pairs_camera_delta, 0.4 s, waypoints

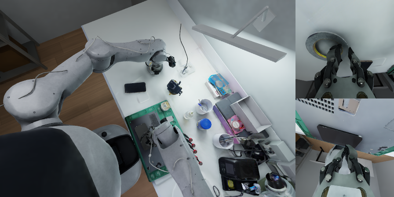R 5 232 797, -32 32 89, 61 79 -7, 0. L 57 -183 977, 0 27 96, 12 95 -27, 18. Camera 911, 0 -28 -96

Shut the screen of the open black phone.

R: position x=-18 y=+15 z=+7 rotation rx=-0.2 ry=+0.5 rz=+0.5 grip=+15 | L: position x=-2 y=+2 z=+9 rotation rx=+0.0 ry=-0.2 rz=+0.4 grip=+17
